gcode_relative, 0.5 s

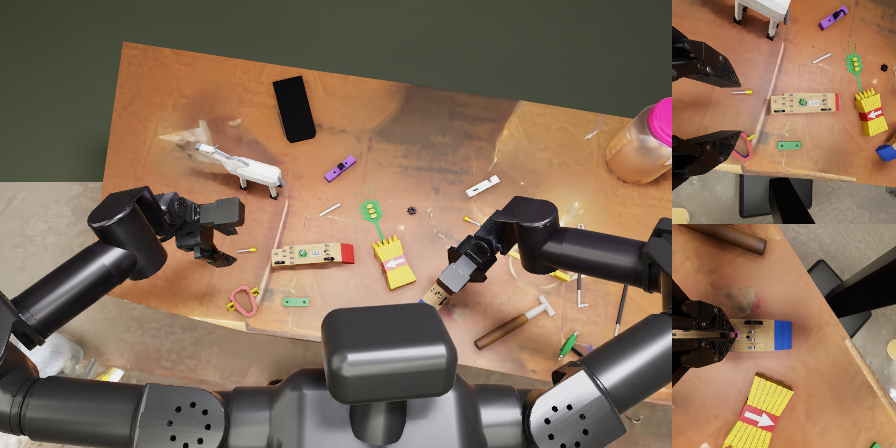R 297 -222 63, -16 16 -97, 71 70 0, 6. L 352 270 180, 2 -34 -94, -100 -3 -1, 54. Camera 13 58 1315, 32 -1 -95, -1 -100 1

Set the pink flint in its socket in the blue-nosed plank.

T1 G91 G1 X0.8 Y-0.9 Z-2.9 A0.0 B0.0 C0.0 S0.0
T2 G91 G1 X0.0 Y0.0 Z0.0 A0.0 B0.0 C0.0 S54.6
